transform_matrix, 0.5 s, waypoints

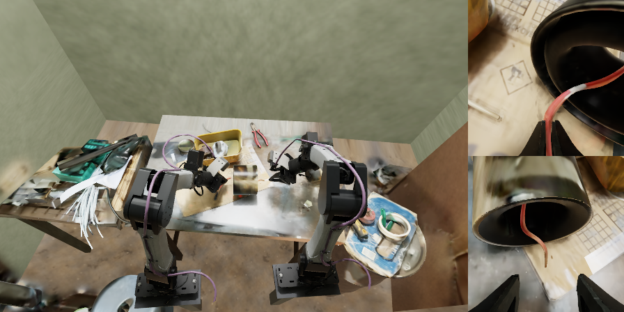R 351 -159 99, 15 69 -71, 97 -22 -1, 41. L 366 33 43, 27 -66 -70, -77 -58 25, 4. Camera -132 20 933, 57 -3 -82, -6 -100 0
right matrix: 0.164 0.975 0.151 0.351 0.691 -0.223 0.688 -0.159 0.704 -0.008 -0.710 0.099; gripper: 0.041
left matrix: 0.570 -0.774 0.274 0.366 -0.470 -0.581 -0.664 0.033 0.674 0.250 -0.695 0.043; gripper: 0.004

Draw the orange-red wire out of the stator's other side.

right matrix: 0.164 0.975 0.153 0.356 0.691 -0.224 0.687 -0.135 0.704 -0.007 -0.710 0.066; gripper: 0.036
left gripper: 0.000
